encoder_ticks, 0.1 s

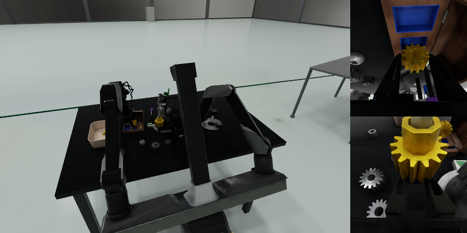R joints 47 114 -54 -51 21 -31, 322 80 77, 26 92 -30, 96 -26 2, 22. L joints -11 119 -127 66 -12 -87, 447 222 63, 5 -29 -96, 97 -20 11, 41. Camera -512 246 680, 81 -25 -53, -29 -96 0
2580,3344,1436,1463,2283,1693,22,1928,3398,605,2800,1910,1060,41

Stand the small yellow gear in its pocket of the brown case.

2580,3344,1436,1463,2283,1693,0,1932,3404,601,2800,1908,1053,30
